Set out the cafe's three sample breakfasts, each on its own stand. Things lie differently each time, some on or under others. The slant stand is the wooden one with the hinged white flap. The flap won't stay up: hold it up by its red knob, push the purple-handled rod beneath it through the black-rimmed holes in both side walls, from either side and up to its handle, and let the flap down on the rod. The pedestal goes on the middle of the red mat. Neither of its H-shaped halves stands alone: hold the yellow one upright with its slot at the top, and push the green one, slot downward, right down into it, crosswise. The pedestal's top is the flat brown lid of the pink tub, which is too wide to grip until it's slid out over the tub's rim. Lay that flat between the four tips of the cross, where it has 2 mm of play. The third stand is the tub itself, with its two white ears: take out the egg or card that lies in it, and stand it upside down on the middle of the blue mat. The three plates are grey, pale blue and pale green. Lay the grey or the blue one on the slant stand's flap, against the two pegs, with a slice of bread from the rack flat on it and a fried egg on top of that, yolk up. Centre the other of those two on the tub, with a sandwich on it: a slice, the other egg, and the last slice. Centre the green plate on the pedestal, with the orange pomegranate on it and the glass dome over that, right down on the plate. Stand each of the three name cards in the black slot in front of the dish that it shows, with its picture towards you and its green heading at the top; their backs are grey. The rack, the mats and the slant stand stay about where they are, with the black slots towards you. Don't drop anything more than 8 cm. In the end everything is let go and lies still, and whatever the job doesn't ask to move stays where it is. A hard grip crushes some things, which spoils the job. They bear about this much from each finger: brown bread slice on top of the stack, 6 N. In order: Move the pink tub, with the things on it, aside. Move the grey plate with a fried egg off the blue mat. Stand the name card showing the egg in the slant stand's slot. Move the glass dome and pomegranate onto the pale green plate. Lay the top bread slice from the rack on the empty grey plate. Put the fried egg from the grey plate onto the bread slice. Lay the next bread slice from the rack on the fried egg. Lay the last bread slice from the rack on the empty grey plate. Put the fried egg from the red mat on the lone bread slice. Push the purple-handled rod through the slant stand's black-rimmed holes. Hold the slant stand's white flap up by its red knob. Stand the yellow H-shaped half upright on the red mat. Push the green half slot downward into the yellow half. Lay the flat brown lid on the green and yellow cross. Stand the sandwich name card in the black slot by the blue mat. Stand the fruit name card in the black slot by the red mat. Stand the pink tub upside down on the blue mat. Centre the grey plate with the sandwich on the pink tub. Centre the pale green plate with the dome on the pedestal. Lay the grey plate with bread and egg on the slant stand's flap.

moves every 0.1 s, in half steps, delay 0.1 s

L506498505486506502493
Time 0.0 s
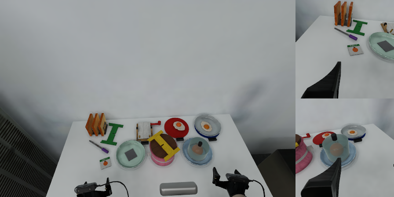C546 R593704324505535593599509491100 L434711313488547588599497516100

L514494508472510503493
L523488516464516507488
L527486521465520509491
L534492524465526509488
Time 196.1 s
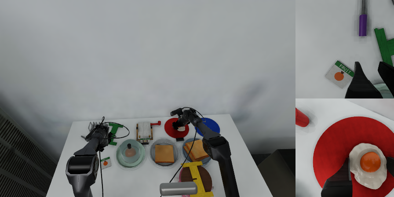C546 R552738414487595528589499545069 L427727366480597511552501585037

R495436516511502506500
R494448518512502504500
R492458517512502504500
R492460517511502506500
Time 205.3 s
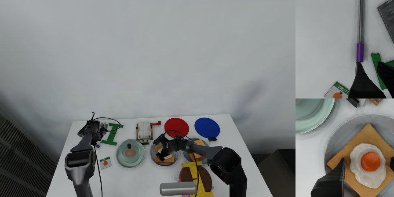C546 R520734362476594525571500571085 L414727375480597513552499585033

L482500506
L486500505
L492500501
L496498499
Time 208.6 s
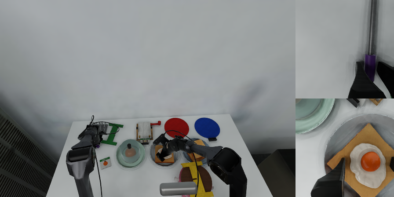C546 R520734362476594524571500571085 L410740376481597512551500586033

L500500500500498500468
L500500500500498500468
L501500498500500500482
L501500498500500500484
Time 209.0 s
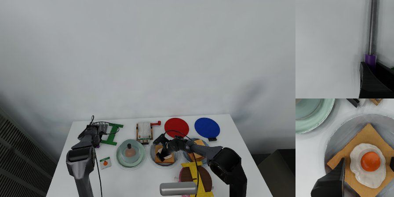C546 R520734362476594524571500571085 L410740376481597512551500586017

L500500500500500500484
L500500500500500500484
L501488498
L501476498
L501450498
L501424498
L502430501
L502450507
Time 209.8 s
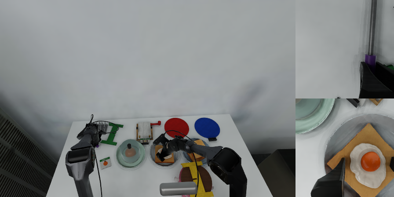C546 R520734362476594524571500571085 L410735375480597510550501586017

L503472505
L503482505
L502482507
L502482507
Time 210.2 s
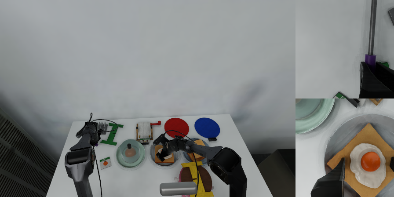C546 R520734362476594524571500571085 L410732375480597510550501586017

L502482507
L502486504
L502494501
hold
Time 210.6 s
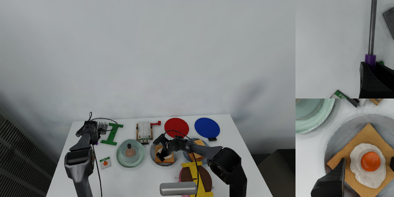C546 R520734362476594524571500571085 L410730376480597512551500586017

hold
hold
R505476497 L508468506500516503490
R508454493 L514434511502532504490
R511434506506504502495 L518422516502544507490
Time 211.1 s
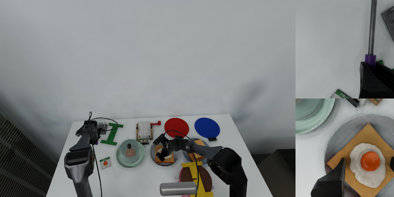C546 R521733362476594524571500571085 L410728376480597512554500584017

R511422521513508505495 L521426519504548508490
R505436555525512510492 L524446518504546508490
R504450579535516514492 L522460517502546507490
R499468570529512512492 L517474514501532506490
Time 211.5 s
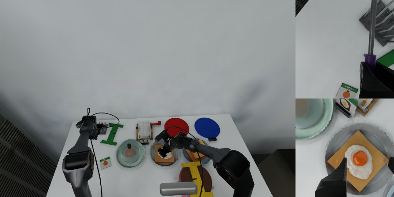C546 R522724365474591532574497568077 L413716379481596519573501568017

R497474576529512515492 L515478514502532507490
R497484579530510516492 L516480515502532507490
R497488576527510514492 L515482514503530505490
R496490580528510517492 L515480517503532505490
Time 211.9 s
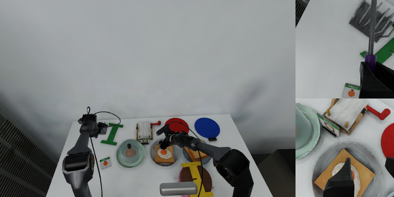C546 R522721377470583548578493562065 L415713380482596522584503554017

R495492585526508518492 L516480518505532507490
R493490583525506520492 L516480518506532505490
R491490589526506523492 L515482520506532505490
R490492591527504524492 L516482522506532505490
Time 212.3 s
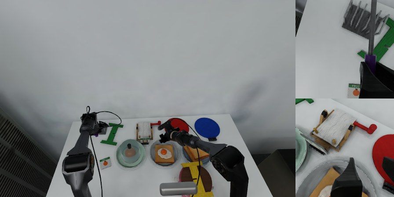C546 R522722390466573559582492556053 L417711382484595525592505539017

R488492590526504525492 L516484522508532506490
R488498590523502526492 L516484522508532506490
R485500590523498526492 L517484524508532506490
R481504589522496524492 L516486522508532506490
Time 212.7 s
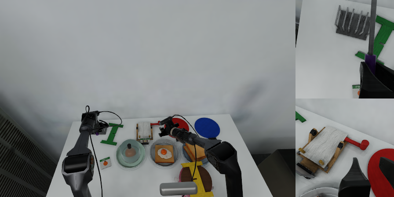C546 R522723404460560569585496553042 L418709383487595529597507522017

R484500559515496517495 L517484526508536506490
R488494531510498510500 L518482529509542507490
R491488511506498505500 L519482530509546507490
R492486507506498502500 L519486528509546507490
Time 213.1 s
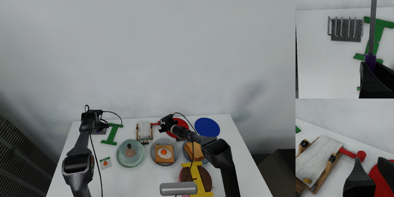C546 R521726413455552572585500553036 L421707386491594532600509501017

R492488507 L519488528508546509490
R492488504 L521492529508546509490
R493490505 L519494530508546509490
R496494502 L518500529507546508490
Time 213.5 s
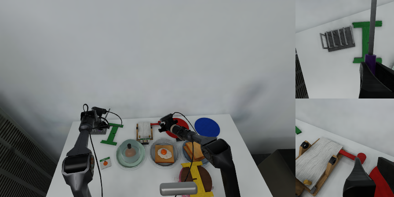C546 R521724413454551573585499553036 L424704389496593537596514475017

R497496500 L519506528507546508490
L519510528505546507490
L517512526504546508490
L516512525504546508490
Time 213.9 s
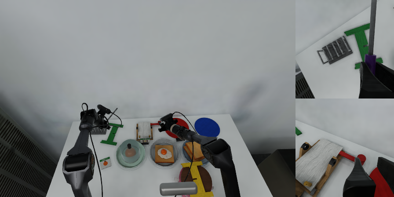C546 R521724414454550573585499553036 L428704393503592540585518451017

L517514521502544507490
L518516519502544507490
L518520519501544506490
L517522521501546506490
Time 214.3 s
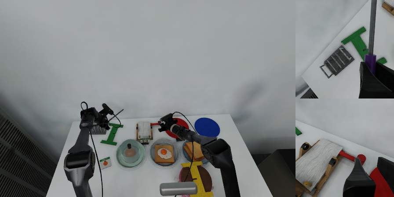C546 R521724414454550573585499553036 L431704396510591540568524431017

L518526519501546506490
L516526518502546507490
L519530518502546507490
L522534517499546507490
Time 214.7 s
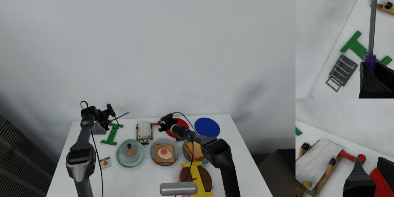C546 R521724414454550573585499553036 L434706399517591539546527416017

L522540517499544507490
L520542516501542506490
L517536511500530503490
L514534508499522502490
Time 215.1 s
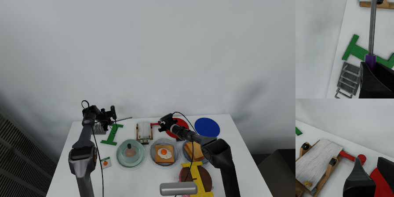C546 R520724413454550573584499554036 L436711402521591535523530408017

L512532507497516500490
L512532507497514500490
L512532504498514499490
L513530503498514499490
